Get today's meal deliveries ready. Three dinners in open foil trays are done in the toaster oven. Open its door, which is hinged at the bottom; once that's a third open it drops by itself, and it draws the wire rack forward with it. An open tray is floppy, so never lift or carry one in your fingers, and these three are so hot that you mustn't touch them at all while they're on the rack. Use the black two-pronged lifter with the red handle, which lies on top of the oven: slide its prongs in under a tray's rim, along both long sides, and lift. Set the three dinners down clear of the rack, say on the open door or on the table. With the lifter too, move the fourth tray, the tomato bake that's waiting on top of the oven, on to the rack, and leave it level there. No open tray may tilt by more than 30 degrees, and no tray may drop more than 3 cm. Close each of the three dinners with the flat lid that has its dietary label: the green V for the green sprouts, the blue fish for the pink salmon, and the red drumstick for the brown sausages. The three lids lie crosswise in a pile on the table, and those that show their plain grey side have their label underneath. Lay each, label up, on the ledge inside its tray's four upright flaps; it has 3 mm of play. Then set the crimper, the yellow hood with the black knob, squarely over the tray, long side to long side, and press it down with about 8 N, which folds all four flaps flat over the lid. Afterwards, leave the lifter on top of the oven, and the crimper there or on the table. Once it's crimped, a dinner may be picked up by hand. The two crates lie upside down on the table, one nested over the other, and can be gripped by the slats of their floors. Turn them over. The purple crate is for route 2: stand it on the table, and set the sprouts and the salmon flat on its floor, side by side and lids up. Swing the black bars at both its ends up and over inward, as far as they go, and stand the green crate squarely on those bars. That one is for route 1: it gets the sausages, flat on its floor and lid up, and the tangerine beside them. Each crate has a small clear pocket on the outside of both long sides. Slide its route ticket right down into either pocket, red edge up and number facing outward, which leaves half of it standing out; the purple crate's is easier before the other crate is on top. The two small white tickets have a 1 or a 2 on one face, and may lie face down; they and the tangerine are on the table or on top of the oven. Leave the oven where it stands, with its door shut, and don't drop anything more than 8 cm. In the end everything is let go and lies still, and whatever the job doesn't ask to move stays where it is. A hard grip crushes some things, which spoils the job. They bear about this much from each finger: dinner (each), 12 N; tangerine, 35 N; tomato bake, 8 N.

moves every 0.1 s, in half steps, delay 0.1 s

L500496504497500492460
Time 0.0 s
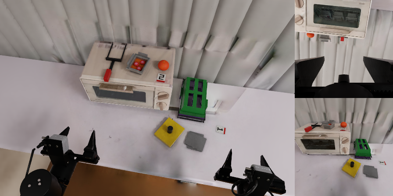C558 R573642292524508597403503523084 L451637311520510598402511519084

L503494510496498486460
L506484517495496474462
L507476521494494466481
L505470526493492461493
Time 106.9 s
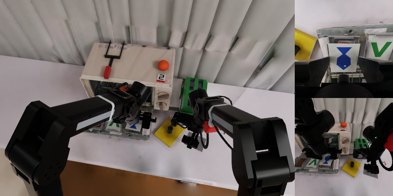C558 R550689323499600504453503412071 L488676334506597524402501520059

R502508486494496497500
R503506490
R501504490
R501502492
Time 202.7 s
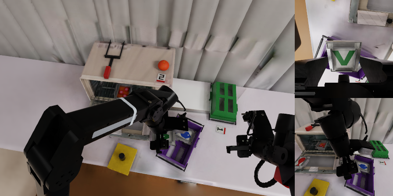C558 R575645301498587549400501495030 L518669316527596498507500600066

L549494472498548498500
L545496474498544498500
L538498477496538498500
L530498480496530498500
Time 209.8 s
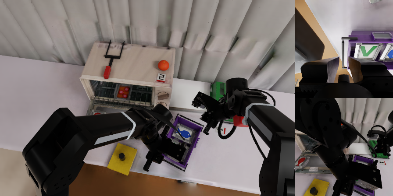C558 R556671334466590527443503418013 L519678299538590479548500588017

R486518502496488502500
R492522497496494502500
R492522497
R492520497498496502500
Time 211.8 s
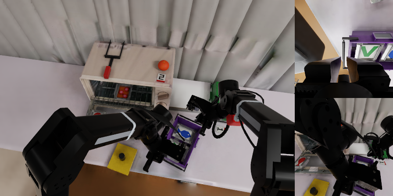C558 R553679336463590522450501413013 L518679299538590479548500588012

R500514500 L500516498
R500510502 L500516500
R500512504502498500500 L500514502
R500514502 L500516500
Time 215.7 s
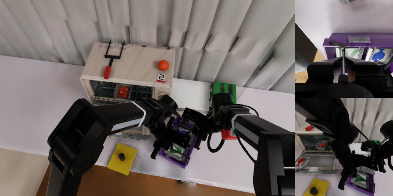C558 R547682324462590521452500412006 L525682310539590478547501588006

R500516500 L502512504
R500518500 L500516504
R502520498 L500516504
R502514500 L500512502
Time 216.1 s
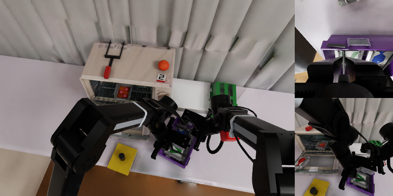C558 R546684324462590521452500412006 L525684310539590478547501588006

R502508502 L500506502
R502504502 L500506502
R502504502 L500506502
R502504502 L500506502
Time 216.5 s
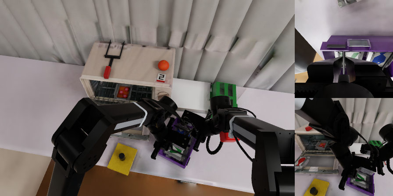C558 R546685324462590521452500412006 L525685310539589478547501588006

R502504502 L500506502
R502504500 L500506502
R502504500 L500504502
L500504502
R502504502500500500514 L500504502502500502514
R502504500500500500510 L500504502502500502510
R500500500500500500505 L502500500500500500505
L504496498
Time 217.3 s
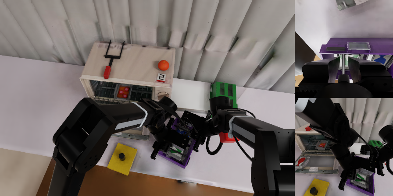C558 R546686323462590520452500412016 L524686311538590479547501588017

L504496498
L504496498
R508476499 L494478501
R515456494502502500500 L485462506
R504434502504516502500 L457448511498486498500
R489426509506526503500 L434446508494476501500
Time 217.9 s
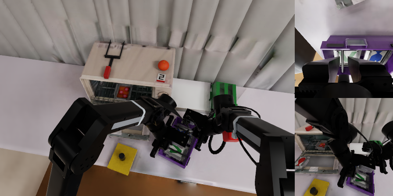C558 R548680324463590523450501414016 L523681312539590480546500589016

R472430519507536505500 L424458503492466501500
R462442523507540507500 L427470499490462501500
R461446527507544507524 L429476498490460499500
R461444531509546507524 L430476500492458499500
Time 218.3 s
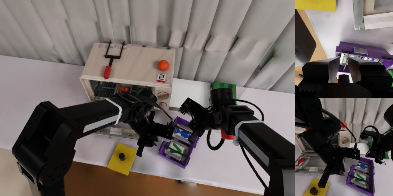C558 R542667327467587535433505426021 L508674312542589484526505596016

R464442533511546505514 L434476500494458499500
R464438537513546505500 L440478501494458499500
R466438536513546507500 L444480503494458499500
R466438536511546507500 L448480502492458499500
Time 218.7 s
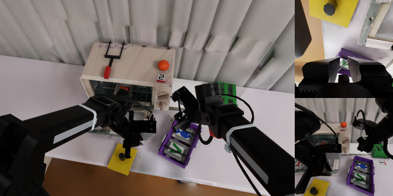C558 R534657332476584548416507447040 L495670311545589492500509600016

R466440538511546507500 L454482501492460499500
R468444538511546507500 L456484501492460499500
R469456542511546505500 L462486501492458499500
R471462548511546505500 L466488502494458499500
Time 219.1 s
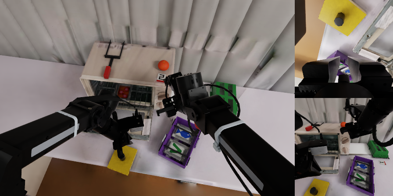C558 R525646339487579559404506471040 L486667311547588499475514596016

R472468556511546505500 L470490506494458501500
R477474557511546505500 L473492507494458501500
R488486538506532503500 L481494506496472500500
R494494533506526501500 L485496506498476502500
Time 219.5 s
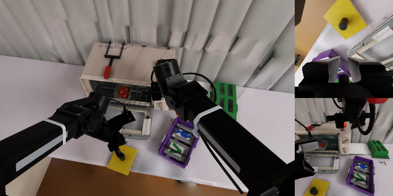C558 R518641349501575566400504496040 L481665311547588506453519586016

R492494537506524501500 L485496506498478502500
R491494539506522501500 L483494508500478502500
R491496529504518502500 L485496508500482502500
R498496518504514500500 L489496507500488502500
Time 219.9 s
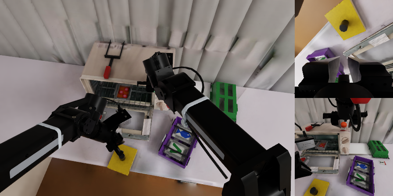C558 R516640355508574567400502509040 L479664311545589510442521579016

R502498516504512498500 L491498505500490502500
R498498518504510498500 L491498505502490502500
R498500518504510500500 L491498505502490502500
R498500516504510500500 L491496507502490502500
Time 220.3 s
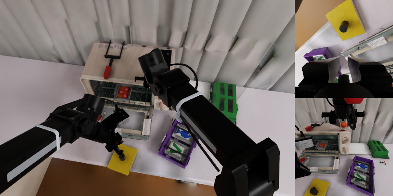C558 R515639358511573568401501515040 L478664311544589512438521575016

R498500518504510498500 L493496507502492502500
R498498518504510498500 L493498507502492502500
R501500512502508498500 L493498505502494502500
R503500506 L493498507
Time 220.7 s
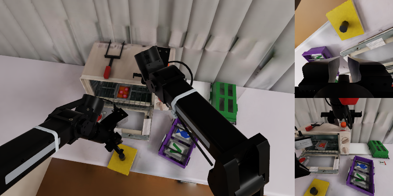C558 R513639361514572568402500520040 L478664311544589513435522573016

R504500502 L495498507
R504500503 L495498507
R502500504 L497498504
hold
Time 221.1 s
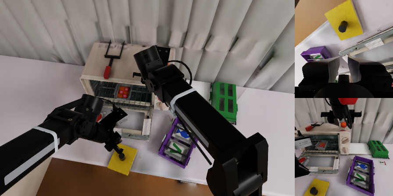C558 R514639361515572568402501521040 L477664311543589514434521572016

hold
hold
hold
hold
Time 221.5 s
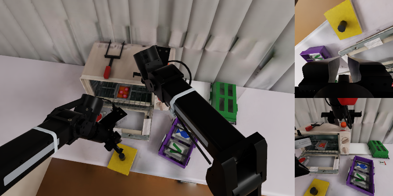C558 R514640362516572568402501522040 L477664311543589515434520572016

hold
R500508500
R498518498
R498522498
R500514498
R500512500
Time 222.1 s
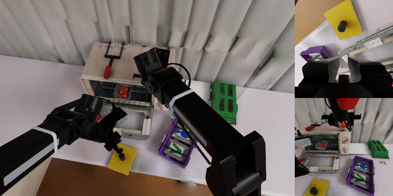C558 R514642362516571568402501522040 L477664311543589515434520572016

R500516498
R500518498
R500518498
R500512500
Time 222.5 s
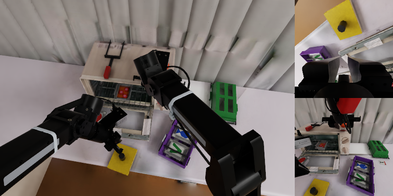C558 R514644362516571568402501522040 L477664311543589515434520572016

R502508500
R502504498
R500504498
R500504496
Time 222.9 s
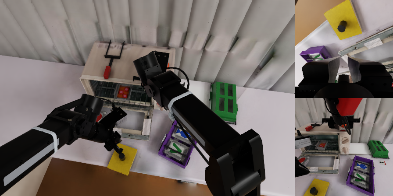C558 R513645362516571569402501522040 L477664311543589515434520572016

R500504496
R502504498
R502504498
R500504496
R500504496
R500504498
R500504498
